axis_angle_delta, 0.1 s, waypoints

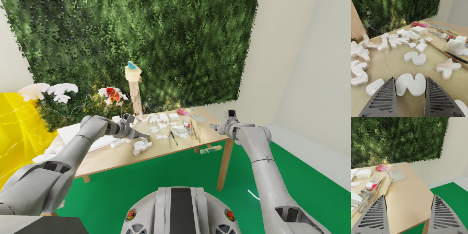R 509 -248 97, 90 -2 -44, -2 -100 1, 118. L 523 240 17, 69 -37 -62, -47 -88 0, 78. Base. Camera -248 25 545, 89 0 -46, 0 -100 0

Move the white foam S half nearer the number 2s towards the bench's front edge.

right position: 0.0 0.0 0.0
left position: -1.6 -2.6 4.7; rotation: 0.01 -0.03 -1.00 8.3; gripper: 7.3
base: 0.0 0.0 0.0
